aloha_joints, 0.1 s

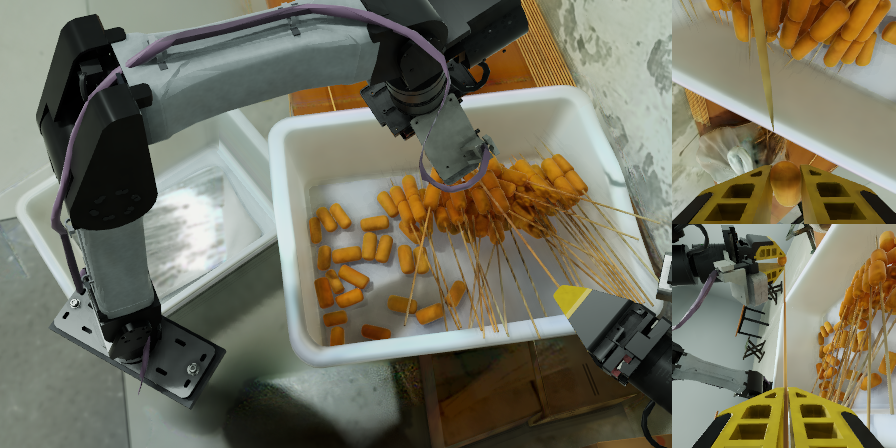R joints 14 52 18 16 -56 52, 212 -116 196, 32 93 -18, 31 -28 -91, 2. L joints -36 103 94 -62 -16 88, 356 106 190, 42 3 -91, -78 52 -34, 16. Camera -78 -16 802, 38 21 -90, 47 -88 0
[-0.628, 1.798, 1.649, -1.086, -0.276, 1.532, 0.17, 0.242, 0.913, 0.309, 0.285, -0.978, 0.910, 0.02]

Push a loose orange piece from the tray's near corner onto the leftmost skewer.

[-0.627, 1.795, 1.654, -1.083, -0.273, 1.531, 0.12, 0.242, 0.913, 0.309, 0.285, -0.978, 0.910, 0.01]
